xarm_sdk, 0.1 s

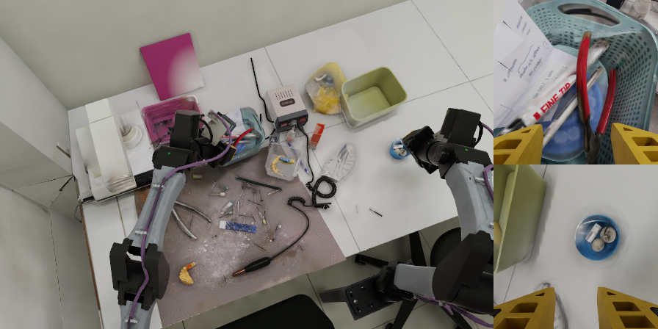R 298 -532 137, 50 -24 -83, -85 -35 -40, 24. L 508 -73 85, 25 -68 -69, -90 -42 9, 43. Camera 90 23 959, 36 -14 -92, -36 -93 0
right.set_servo_cartesian([298.0, -532.3, 137.2, -154.2, -22.3, -78.1])
right.set_gripper_position(221)
left.set_servo_cartesian([508.2, -73.3, 85.4, 172.8, -45.7, -59.7])
left.set_gripper_position(394)

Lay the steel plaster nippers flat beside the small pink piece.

right.set_servo_cartesian([298.1, -532.5, 137.4, -154.2, -22.3, -78.1])
right.set_gripper_position(218)
left.set_servo_cartesian([502.9, -62.5, 141.8, 175.8, -48.9, -57.7])
left.set_gripper_position(381)
